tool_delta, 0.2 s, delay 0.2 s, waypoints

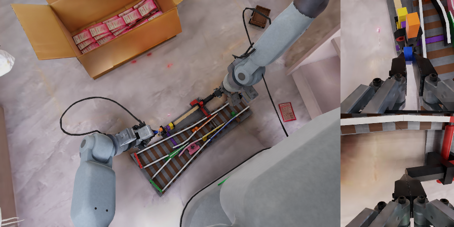R 191 1038 348, -25 97 4, -78 -18 -60, 0. L -62 988 172, 55 78 31, 44 5 -90, 10. Camera 1089, 0 97 25, 100 0 0

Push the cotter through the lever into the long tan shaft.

R500500500500499500500 L501507507510514481490
